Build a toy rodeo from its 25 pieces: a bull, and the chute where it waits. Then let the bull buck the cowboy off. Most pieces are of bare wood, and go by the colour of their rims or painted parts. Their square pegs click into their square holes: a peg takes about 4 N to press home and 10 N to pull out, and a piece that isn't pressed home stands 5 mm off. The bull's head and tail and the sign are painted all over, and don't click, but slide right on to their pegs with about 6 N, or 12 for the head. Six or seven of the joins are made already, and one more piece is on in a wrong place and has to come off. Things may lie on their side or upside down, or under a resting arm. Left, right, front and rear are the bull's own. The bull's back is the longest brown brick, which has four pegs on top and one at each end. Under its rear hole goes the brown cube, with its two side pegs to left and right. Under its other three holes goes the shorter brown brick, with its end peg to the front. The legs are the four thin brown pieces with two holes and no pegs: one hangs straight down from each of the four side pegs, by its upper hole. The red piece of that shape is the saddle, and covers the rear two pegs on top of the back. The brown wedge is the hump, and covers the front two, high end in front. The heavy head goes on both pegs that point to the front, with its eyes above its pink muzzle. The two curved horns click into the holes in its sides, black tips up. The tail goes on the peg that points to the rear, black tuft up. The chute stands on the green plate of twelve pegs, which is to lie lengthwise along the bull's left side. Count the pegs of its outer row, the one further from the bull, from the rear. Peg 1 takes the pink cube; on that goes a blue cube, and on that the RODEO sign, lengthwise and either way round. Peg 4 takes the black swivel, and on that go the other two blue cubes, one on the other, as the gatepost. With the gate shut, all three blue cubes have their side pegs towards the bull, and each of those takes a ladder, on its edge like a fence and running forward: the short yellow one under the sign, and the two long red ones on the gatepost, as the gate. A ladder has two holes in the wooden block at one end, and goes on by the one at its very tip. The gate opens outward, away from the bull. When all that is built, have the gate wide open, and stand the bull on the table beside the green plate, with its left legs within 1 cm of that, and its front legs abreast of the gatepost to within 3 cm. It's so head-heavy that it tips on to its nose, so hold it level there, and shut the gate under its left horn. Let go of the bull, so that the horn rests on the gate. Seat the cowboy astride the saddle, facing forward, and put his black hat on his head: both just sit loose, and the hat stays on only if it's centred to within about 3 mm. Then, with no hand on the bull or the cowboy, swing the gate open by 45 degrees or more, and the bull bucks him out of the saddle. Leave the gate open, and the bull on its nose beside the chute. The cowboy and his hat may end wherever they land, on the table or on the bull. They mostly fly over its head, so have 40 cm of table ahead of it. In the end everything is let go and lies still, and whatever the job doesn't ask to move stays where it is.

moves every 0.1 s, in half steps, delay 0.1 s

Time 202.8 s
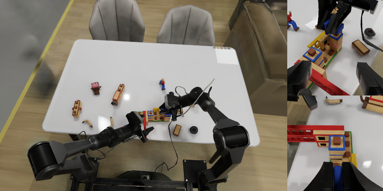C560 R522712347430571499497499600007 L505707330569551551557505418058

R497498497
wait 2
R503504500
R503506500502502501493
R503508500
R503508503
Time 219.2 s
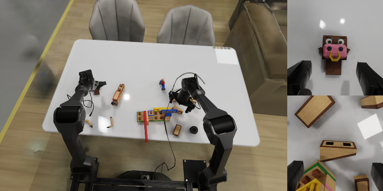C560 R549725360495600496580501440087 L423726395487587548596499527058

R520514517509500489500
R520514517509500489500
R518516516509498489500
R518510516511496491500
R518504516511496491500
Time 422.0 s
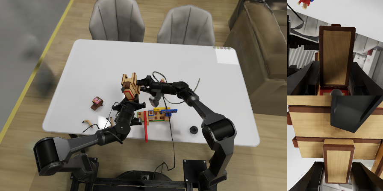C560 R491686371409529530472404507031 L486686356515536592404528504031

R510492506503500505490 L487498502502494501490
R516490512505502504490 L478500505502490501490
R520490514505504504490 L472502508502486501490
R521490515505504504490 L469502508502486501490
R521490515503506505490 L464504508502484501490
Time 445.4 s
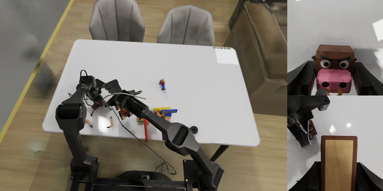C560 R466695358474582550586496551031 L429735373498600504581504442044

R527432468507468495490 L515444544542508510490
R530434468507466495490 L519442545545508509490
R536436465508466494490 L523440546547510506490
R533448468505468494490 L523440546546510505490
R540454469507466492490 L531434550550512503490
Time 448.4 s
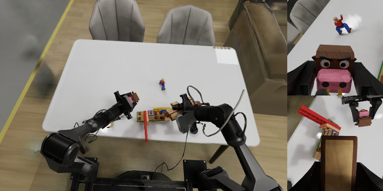C560 R535674327451579537465443575031 L486706363557538572545560433044

R467516517488496514490 L561390444532530459490
R466518518485496514490 L558390439531530458490
R466518518485498514490 L556390432529532457490
R466520518484498513490 L550392435528530455490
R469518515485498511490 L547392430526532454490
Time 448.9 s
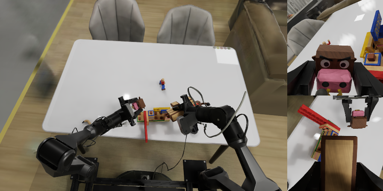C560 R534674327449578537464442573031 L495700351573525563540559430044

R475516510488498508490 L542390423526532454490
R485508505492498506490 L537394426522530456490
R492502501 L534394421521532454490
R496498499 L531396418519532453490
L525400422518530455490
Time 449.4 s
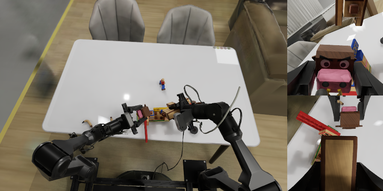C560 R531677329446578532466445576031 L501693337586511550535558427044

L521404423517530456490
L517410428512528458490
L515416436510526461490
L522416459511518462490
L528416479512512465490
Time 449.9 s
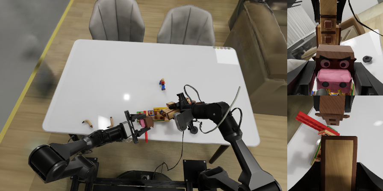C560 R531676329446577533466444576031 L505689323594500535529556422044

L529416494512508465490
L527418505510504467490
L523420510509502468490
L521422510510502469490
L519424511509502471490
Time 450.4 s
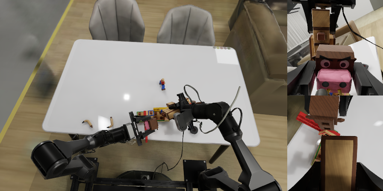C560 R531676329446577532466445576031 L510687321595497531527556422044

L519426511509502471490
L519426511508500472490
L514428512508500472490
L508430509508500472490
L503432508508500472490
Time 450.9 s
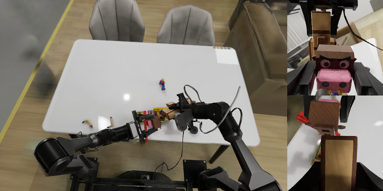C560 R531676329446578532466445576031 L513686322595496530527556422044

L503430505509500474490
L503430505509500474490
L503430505509500471490
L500436503509502474490
L500450497507502480490
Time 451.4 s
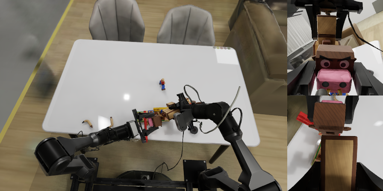C560 R531676329446578532466445576031 L514682323595492531530556423044

L498468496503502487490
L497482497502502491490
L498490496
L498490496
L498490496
L498488496
L498490496
L500490494
L500488494
L500488494
L500488494
L500490494
L500486494501500496490
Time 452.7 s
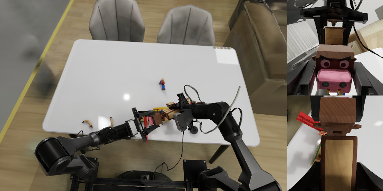C560 R531676329446578532466445576031 L514679323594486531533555423044

L500482494500498497490
L500482494
L500482497498496499490
L505494504499494502490
L506502508496494505490
L509510511496494507490
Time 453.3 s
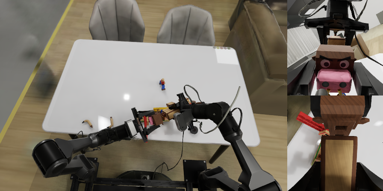C560 R531676329446578532466445576031 L514674321594481530535554424044

L508514512498494509490
L509518511497494510490
L509522511497494510490
L509524511495496512490
L509522511497496513490
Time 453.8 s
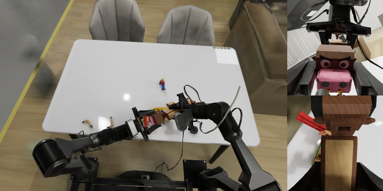C560 R531676329446578532466445576031 L515673322593479530537554424044

L508520509497496513490
L506520511497496513490
L507524514495496515490
L505524515495496515490
L504528517495494515490
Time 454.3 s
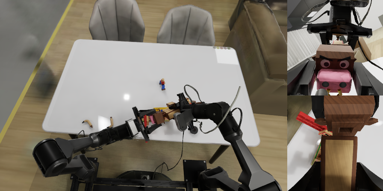C560 R531676329446577532466445576031 L516672322593478530537554424044

L506532518495494515490
L507534514495494515490
L508536512495494515490
L508532509495494515490
L508528507494494513490
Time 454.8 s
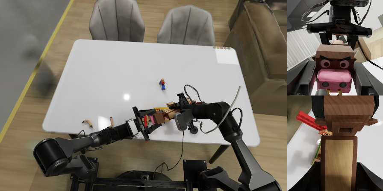C560 R531676329446578532466445576031 L516672322593478530537554425044

L508526507494496513490
L506524508495496515490
L505524510495496515490
L504524514495496515490
L504526514495496515490
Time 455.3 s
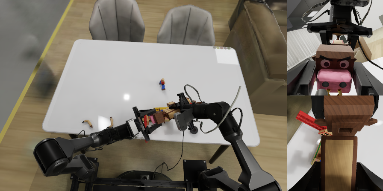C560 R531676329446578533466445576031 L516672322593478531537554424044

L505528515495496515490
L506528511495496515490
L506530511495496515490
L508528509495496515490
L509526511495494515490
L509528511495494515490
L509528511495494515490
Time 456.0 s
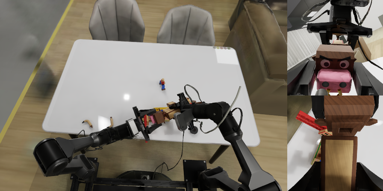C560 R531676329446578533466445576031 L516672322593478530537554424044

L508528509495496515490
L508528509495496515490
L508528509495496515490
L508528509495496515490
L508528509495496515490
L505526510497496513490
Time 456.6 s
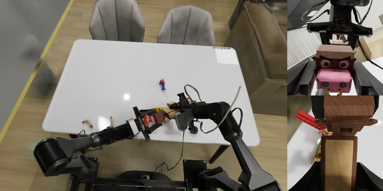C560 R532676329446578533466445576031 L516672322593479531537554424044

L503524508497496510490
R497500497 L502520507497498510490
L500514506498498506490
R497498497 L500512506
R497496497 L499510504
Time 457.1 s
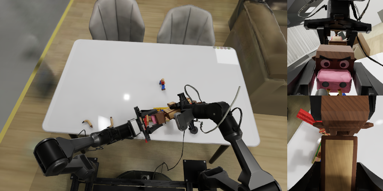C560 R532677329447578533466445576031 L517674323593483532536555424044

R497496497 L499508504
R497496497 L499508504
R497496497 L499508504
R497496497 L500506503
R497496497 L499506502
R498496499 L499506502
R498496499 L499506502
L499506502
L499506502
L500506500
L499506502
L499504502
L500504500
L500504500
L500504500
L500504500
L500504500
L491502498
L485498495
L481498494501500498490
L480498493
R504502501 L482494493
R513512509501504493490 L489476485502504491490
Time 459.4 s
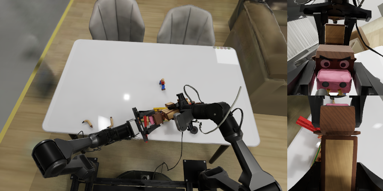C560 R530675328443576531467444576031 L514679324593490535534555424044

R515516513501504493490 L492468482502506489490
R514514512501504493490 L493464481503506487490
R511514509501504493490 L496460480505506485490
R509512508 L497454482507506485490
R505508507 L497450482509508484490
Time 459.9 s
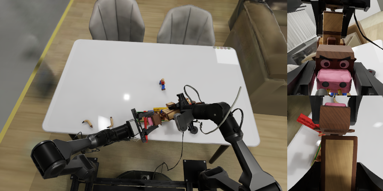C560 R531675328445577532466444576031 L513682324593495536533553422044

R500504506 L497450482510508482490
R499500504 L499448480508508481490
L502452483509506484490
L499464489506504487490
L501478493505502491490
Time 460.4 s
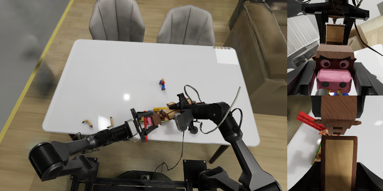C560 R531676329446578533466445576031 L513679323593490534534553423044

L503488497502502494490
L503494500
hold
hold
L502504501
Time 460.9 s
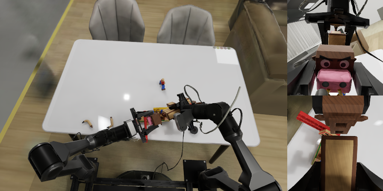C560 R531676329446578533466445576031 L513676322593486533535553423044

L502504501
L502504501
L500504503
L500504503
L500504503
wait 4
L501496498501502498490
L504494498503502497490
L507494501504504495490
L509498502505504497490
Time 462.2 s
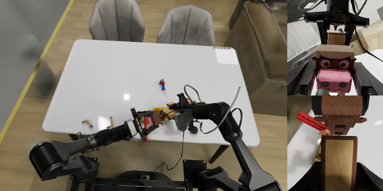C560 R531676329446578533466445576031 L513676322594486532535553423044

L509498502
L508496499
L508496499
L508496499
L508498497
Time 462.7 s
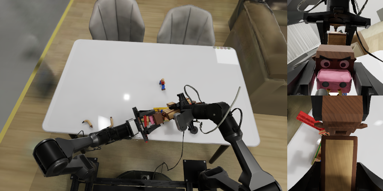C560 R531676329446578533466445576031 L515676323594485531535554423044

L507498495
L505496494
L504494495
L503492497
L501490498
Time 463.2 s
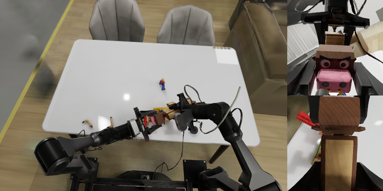C560 R531676329446578533466445576031 L516676323594484531534555423044

L500492500
L499492504
L498494506
L498498506
L500500500
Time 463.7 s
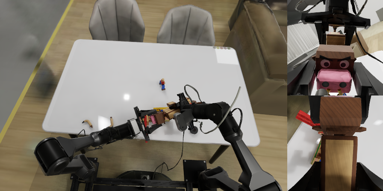C560 R531676329446578533466444576031 L516676323594485531534554423044

L502502494
L503498490
L502494489
L501492490
L499488492
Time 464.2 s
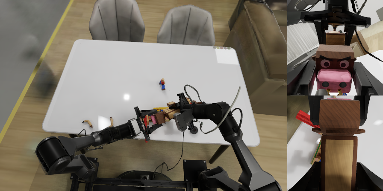C560 R531676329446578533466444576031 L517676323594485531534555424044

L497488495
L497488497
L496490499
L496492499
L498492496
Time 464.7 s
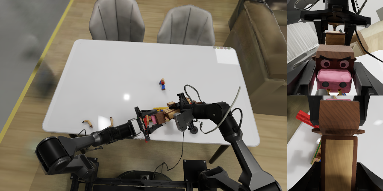C560 R531676329446578533466444576031 L517676324594485531534554423044

L500492494
L501492493
L501492493
L501492493
L501492493
L501492493
L501492496
L501492496
L500492494
L501492496
L501494496
L501494496
L501494496
L500494497
L500494497
L500494497
L500494497
L500496497
L500496497
L500496497
L500496497
L500496497
L500496497
L500496497
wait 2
L491500498
L483504498
L484504500
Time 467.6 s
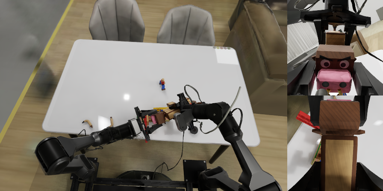C560 R531676329446578533466444576031 L517676323594485531534555424044

L489506501
L492514506
L494526513493496505490
L497530516492494506490
L498530517491494508490
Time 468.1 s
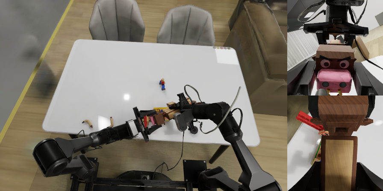C560 R531676329446578533466444576031 L516673321594480528534556425044

L503530515492496506490
L504528514492496506490
L504524514492496506490
L504518511493496505490
L504516511493496505490
L502512513495496506490
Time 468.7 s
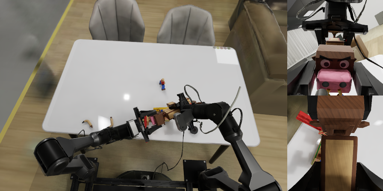C560 R531676329446578533466445576031 L516674321594481528534555424044

L503514515495496506490
L500514518495496506490
L499516520496494505490
L500520518498496506490
L503522515498496506490
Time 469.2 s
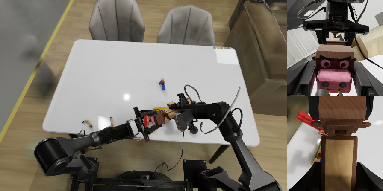C560 R531676329446578533466445576031 L516673322594481528534555423044

L504524511496496505490
L506522508495496506490
L505518507495496506490
L503514508495496506490
L502512510496496507490
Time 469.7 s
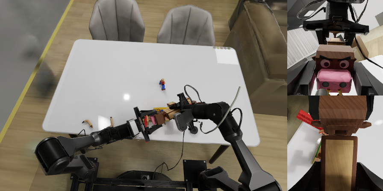C560 R532676329447578533466445576031 L517674322594480528534555424044

L501512511496496507490
L501512514496496507490
L501514514498496506490
L501516514498496506490
L502518513498496506490
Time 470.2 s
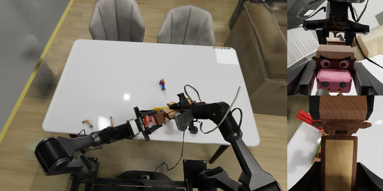C560 R532676329447578533466445576031 L517674322594481529534554423044

L504518511498496506490
L505518510498496506490
L505516510498496506490
L504516511496496505490
L504516511496496505490
L504516511496496505490
L504516511496496505490
L504516511496496505490
L503516508498498506490
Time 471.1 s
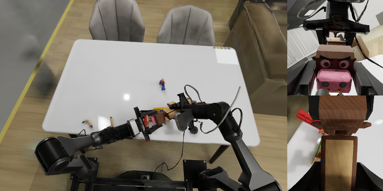C560 R532676329447578533466445576031 L517674322594481529535555424044

L503514508498498506490
R497500497 L502514507498498506490
R495500496 L500512506
R495500496 L500512506
R495498496 L502510504
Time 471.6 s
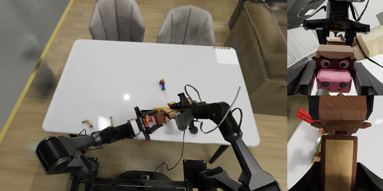C560 R532677330447578534466445576031 L517674322594481529535555424044

R495498496 L500508503
R495498496 L502508501
R495498496 L500508500
R497498495 L500506500
R495496496 L500506500
R495498496 L500506500
R497498497 L500504500
R497496497 L500504500
R497496497
R497498497
R497498497
R497498497
R497498497
R497498497
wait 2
R497498497 L491500498
R497498497 L484498494500500500490
L481498492
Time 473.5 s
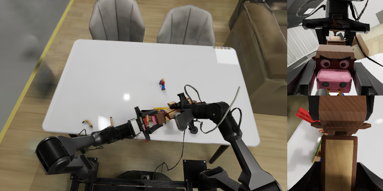C560 R532677330448578533466445576031 L517675322594482529534555424044

L478496492500500497490
R504498501 L481504497
R507500504 L484510500498498499490
R509502505 L487510500498498499490
R516508512502504494490 L491486492504502493490
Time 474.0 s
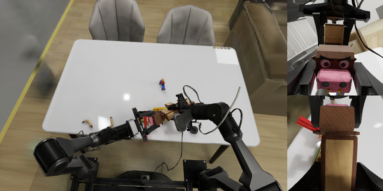C560 R529675328444576531467444576031 L514680323594488532533554423044

R515510513502504494490 L494472489508502488490
R514510512502502494490 L495464488507504485490
R512510510501502496490 L496464486507504485490
R511508509 L495462488507504485490
R506508505 L495462488507504485490
